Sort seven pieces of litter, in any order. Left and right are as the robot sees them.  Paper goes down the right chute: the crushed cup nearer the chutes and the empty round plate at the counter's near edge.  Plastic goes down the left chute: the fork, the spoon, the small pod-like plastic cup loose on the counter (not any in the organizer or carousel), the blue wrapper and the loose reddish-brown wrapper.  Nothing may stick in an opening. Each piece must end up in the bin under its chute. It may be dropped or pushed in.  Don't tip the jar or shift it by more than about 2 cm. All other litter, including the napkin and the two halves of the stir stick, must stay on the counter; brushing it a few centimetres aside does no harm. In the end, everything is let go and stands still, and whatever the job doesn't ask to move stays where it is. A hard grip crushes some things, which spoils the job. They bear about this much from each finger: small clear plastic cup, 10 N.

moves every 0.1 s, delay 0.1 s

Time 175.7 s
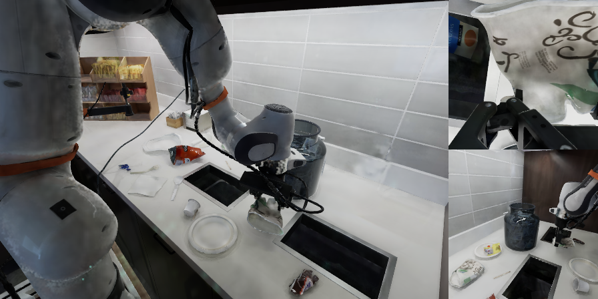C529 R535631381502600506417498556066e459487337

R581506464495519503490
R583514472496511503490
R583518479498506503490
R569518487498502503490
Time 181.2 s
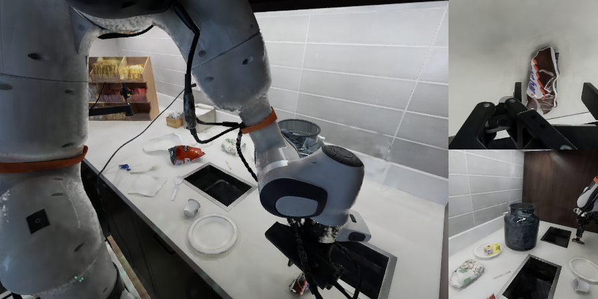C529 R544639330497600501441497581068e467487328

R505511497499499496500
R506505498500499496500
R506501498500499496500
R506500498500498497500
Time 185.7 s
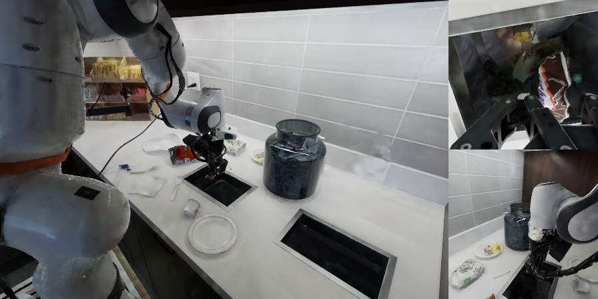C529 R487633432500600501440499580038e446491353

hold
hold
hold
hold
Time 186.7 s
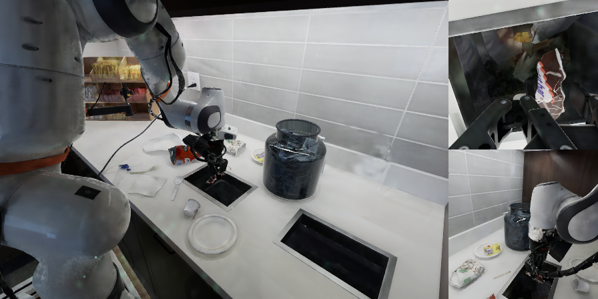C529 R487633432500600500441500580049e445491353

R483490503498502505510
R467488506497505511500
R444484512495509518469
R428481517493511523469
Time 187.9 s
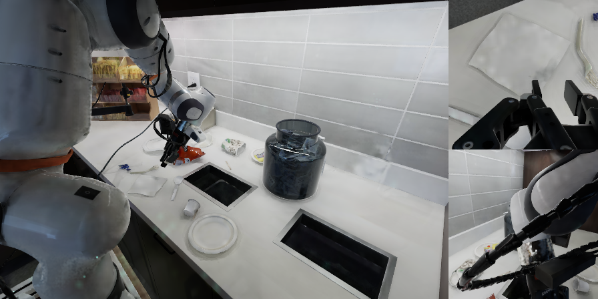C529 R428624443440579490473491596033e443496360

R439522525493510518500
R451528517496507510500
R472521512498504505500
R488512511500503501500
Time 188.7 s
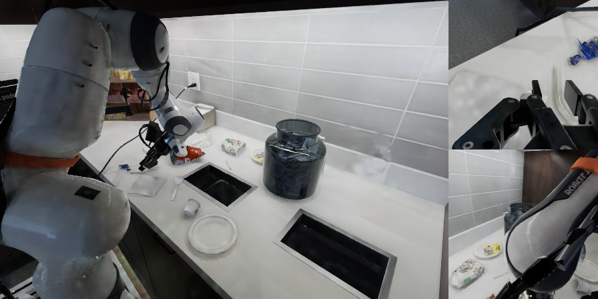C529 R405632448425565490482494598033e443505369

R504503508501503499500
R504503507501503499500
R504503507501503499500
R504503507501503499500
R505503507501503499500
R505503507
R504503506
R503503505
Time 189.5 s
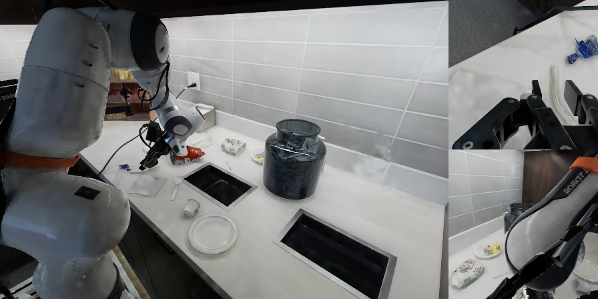C529 R406632449425565492483494598033e443505369

R502503505
R502502504
R501502503
R501502503
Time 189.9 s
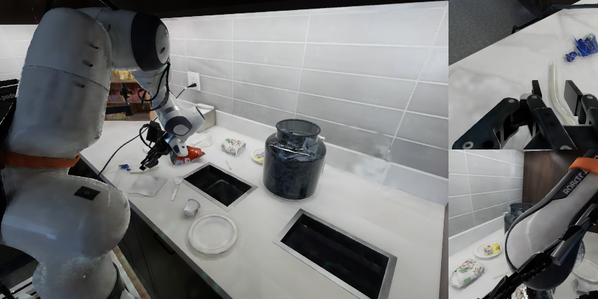C529 R406632449425565492484493598033e444505369

R501502503
R501502503
R501502503
R501501502
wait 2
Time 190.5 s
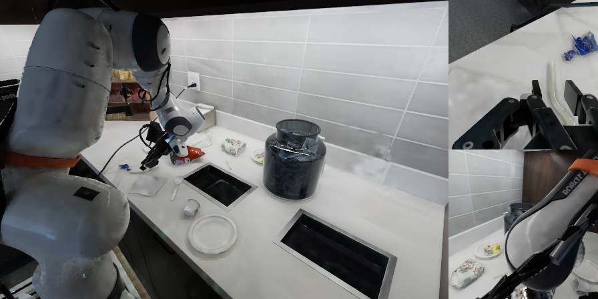C529 R406632450425565493485493599033e444505369

hold
hold
R492508504499502499500
R484515506499503499500
R479520506499503500500
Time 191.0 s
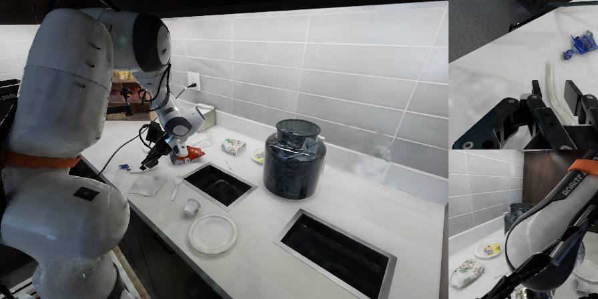C529 R406633451425566494486493599033e444506370

R477522504499503500500
R482518503
R487514502
R492507502
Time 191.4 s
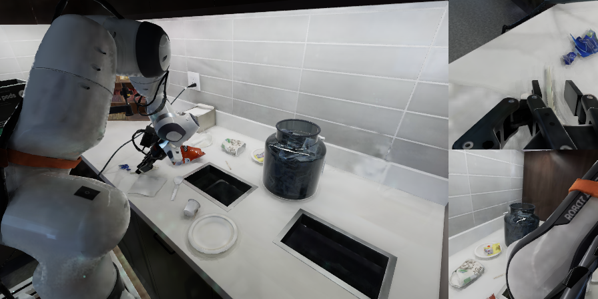C529 R399639451424565496490494599033e443508372

R496503502
R498501502
R499501502
R498500501500499499467
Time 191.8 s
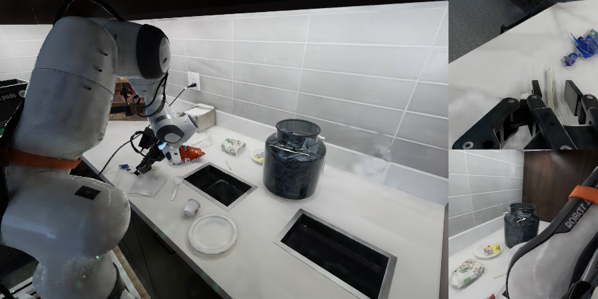C529 R398640452424565496490495599033e443509373

R498500501500499499467
R499501501500499499471
R500501500500499499480
R501501500500500499489
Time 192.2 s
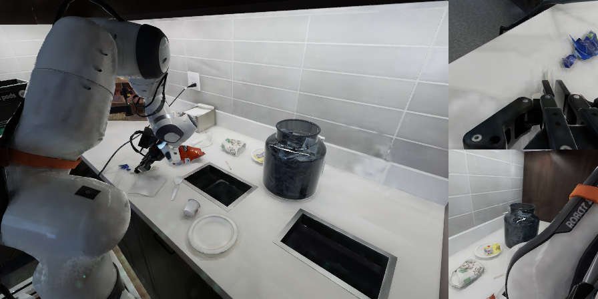C529 R398640452424565496490494599002e442509373

R501500500
R510489494501498498500
R518478489502496497500
R538467476507490493498
R555459463511483489498
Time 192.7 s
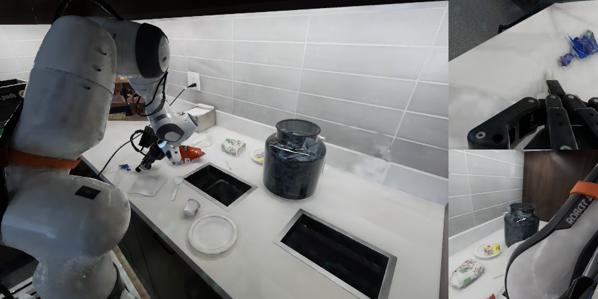C529 R400638453426567496489493599002e442508372

R569458450514478487498
R576460443515475486498
R581470445516473486498
R582480449516471485498
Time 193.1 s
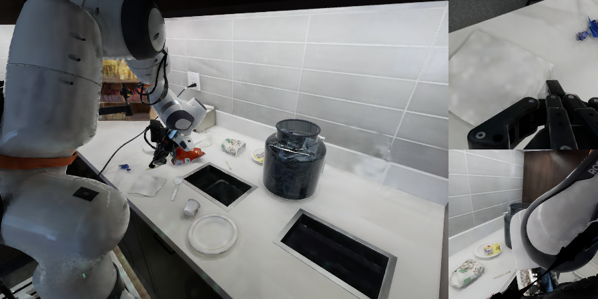C529 R424629444439579494467481592002e444498362

R584491457518468483498
R585499465520466482498
R586506474521466481498
R586509478520467481498
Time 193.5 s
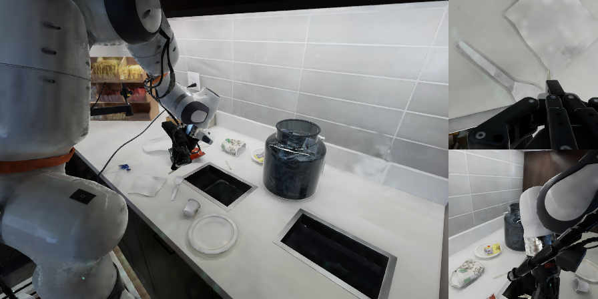C529 R450629436456590495438474574002e446493354

R583510480519468482498
R581509482518469483498
R566506483515474485498
R553504485512478488498
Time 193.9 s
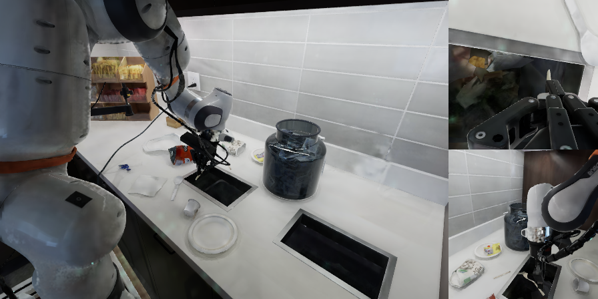C529 R473632434472596502418475552002e449492353

R530501487507484492498
R515499489503489495498
R505498491501492497498
R503498492501493498498
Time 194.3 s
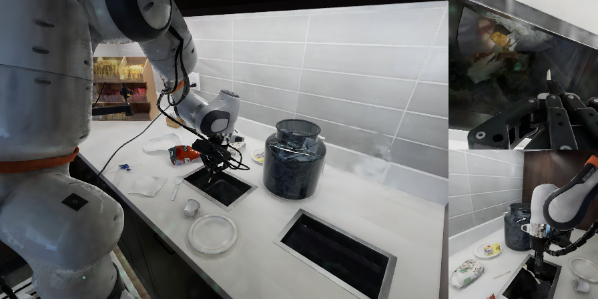C529 R483634433478597507412477541002e451492352

R502498491500494498498
R502498491500495498498
R502498491500495498498
R502498491500495498498
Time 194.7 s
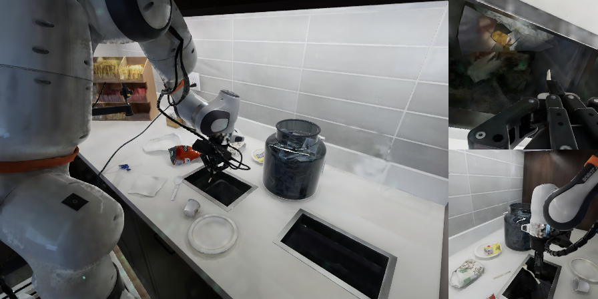C529 R483634433478597507411477540002e451492352

R502498491500495498498
R502497491500495498498
R502497491500495498498
R501497492500496498498
R501496493500497499498
R501496493500497499498
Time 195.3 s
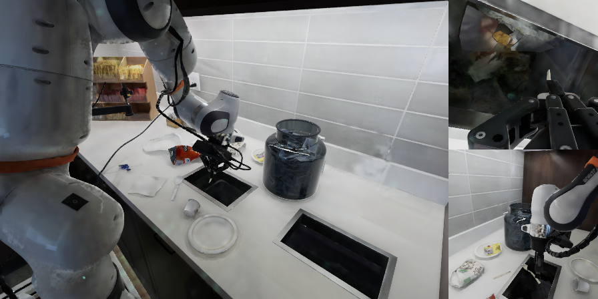C529 R483634432479597507410478538002e451492352

R501496493500497499498
R501496493500497499498
R501496493500497499498
R501496493500497499498
R501496494
R501496496
R500497497
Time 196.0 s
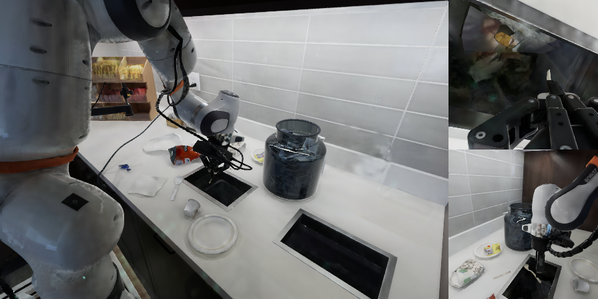C529 R483634431479598506409478536002e451491351

R499498499
hold
hold
hold
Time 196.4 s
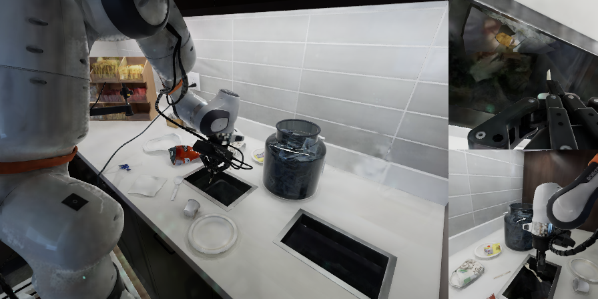C529 R483633430479598506409478536002e451491350

hold
R500499500500500500531
R500498500500500500531
R500496500500500500527
R500494500500500500519
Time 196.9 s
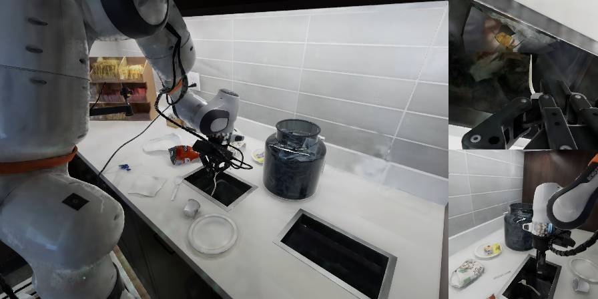C529 R483633430480598507409479536022e450490350

R485487497499495497510
R469481493499491494500
R444477487498485491500
R427475483499483488500
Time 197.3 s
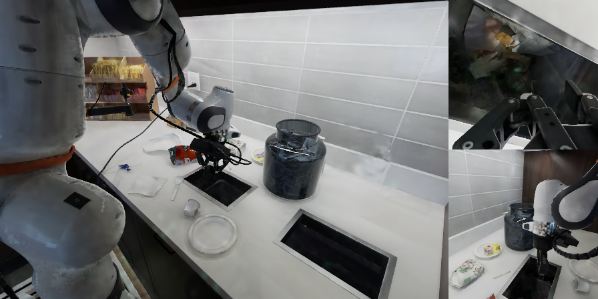C529 R477629430484599503405483526033e446488346

R417483480499481486500
R413492478500481486500
R434512481500488490500
R458530486501495495500
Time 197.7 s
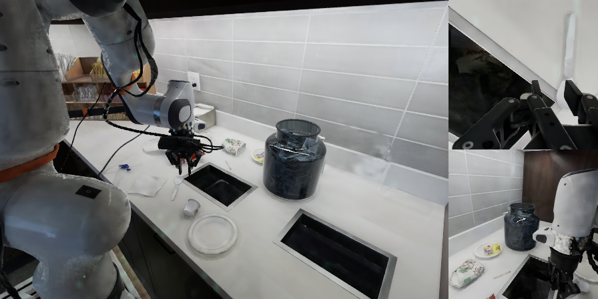C529 R455626425496600500400496506033e438483340

R484527493
R498520499
R503511505500503499500
R503506507500503499500
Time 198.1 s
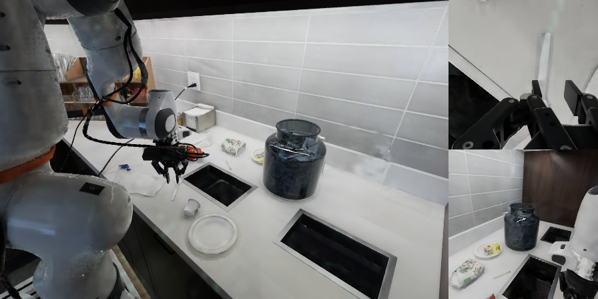C529 R447632421499600500400499501033e436483340

R503504508500503500500
R503504508500504500500
R503504508501504500500
R503504508501504500500
R502504507500504500500
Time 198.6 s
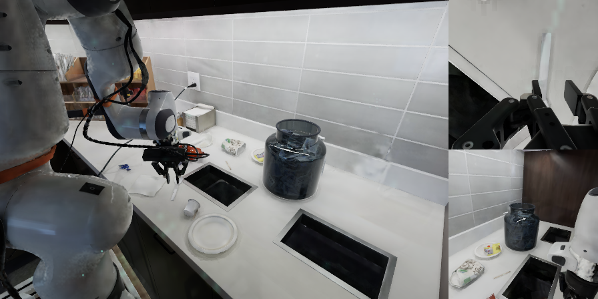C529 R447632421499600500400499501033e436483340

R502504506500504500500
R502504506500503500500
R502504506500503500500
R502504506500503500500
R502504506500503500500
R502504506500503500500
R502504506500503500500
R501504506
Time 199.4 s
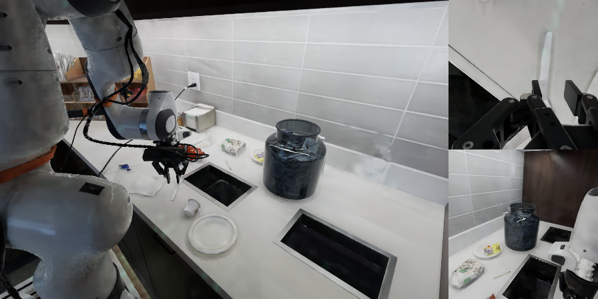C529 R447633421499600500400499502033e436483341

R500503506
R499502505
R499501505
R499500504
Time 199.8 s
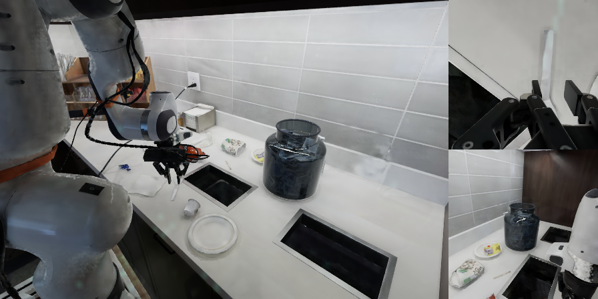C529 R448633422499600500400499504033e436484342

R499500504
R499500503
R499500503
R499500503
R499500503
R499500503
R500500503
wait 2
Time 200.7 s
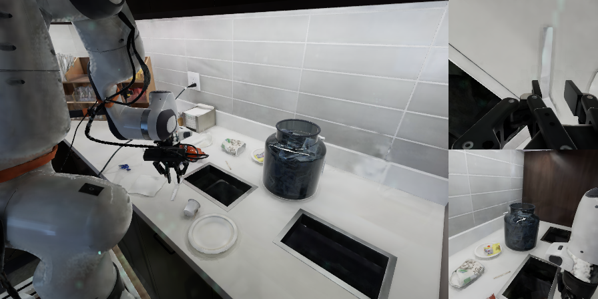C529 R447633423499600501400499504033e436484342

hold
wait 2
R499511499
R499521499
R500525500
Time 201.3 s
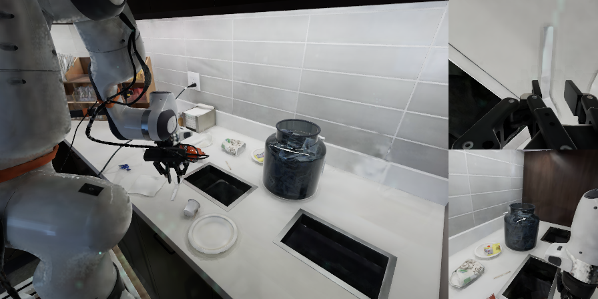C529 R447634423499600500400499504033e436485343

R500526501
R500520502
R501514503
R501508503
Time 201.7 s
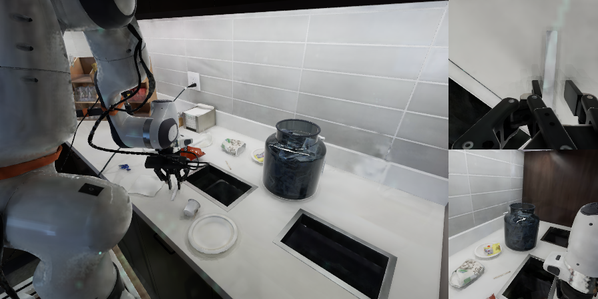C529 R447641422499600500400499504033e437487348

R501505502
R501503501
R501503501
R501503501
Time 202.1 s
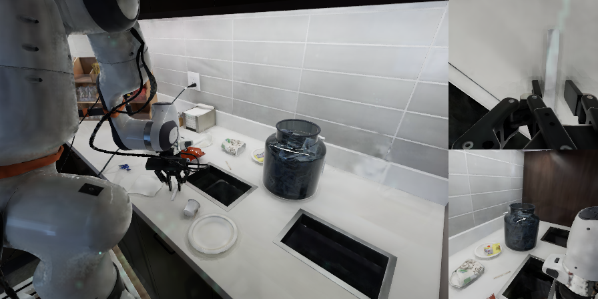C529 R447643423499600500400499504033e438488350

R501504501
R501504500501500500467
R501505499501500500467
R500505499500500500471
R499502498500500500480
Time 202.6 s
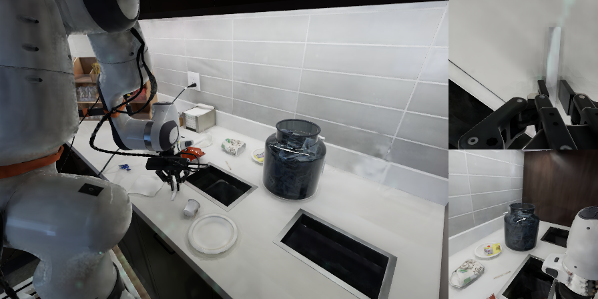C529 R447643423499600500400499504017e438488350

R500501498500500500487
R500501498500500500487
R501486498500499500487
R502472499
R519463504500490500490
R536457507499482500490
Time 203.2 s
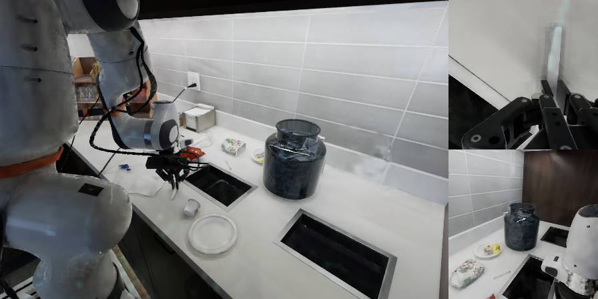C529 R448641424499600501400499503013e438488349

R558467512499474500490
R572480516499470500490
R575493517498468500490
R573502519497468501490
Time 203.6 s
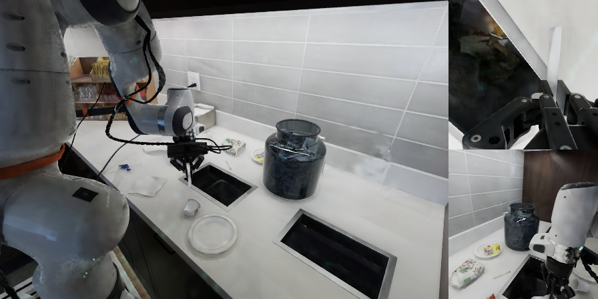C529 R468631430500600503403501477013e443487346

R558507518497473501490
R545509517497477501490
R524507511498484501490
R509504506498490501490
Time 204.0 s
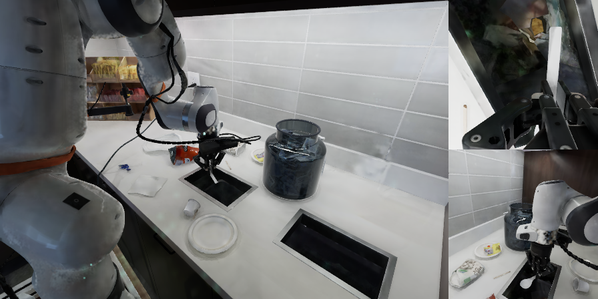C529 R483632434500600502409501459013e448490350

R500501502498493501490
R498499499498495501490
R498498498498496501490
R498498497498496502490
